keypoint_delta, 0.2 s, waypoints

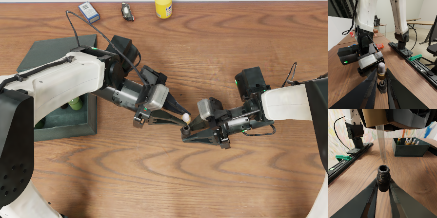R 23 625 239, -95 26 -16, -16 2 99, 22. L 12 529 238, 91 22 -35, -37 8 -92, 18. Camera 711, -5 90 44, 100 5 0

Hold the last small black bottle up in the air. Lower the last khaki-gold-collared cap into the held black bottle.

R499500499497498513502497488 L501495499506488512495491485
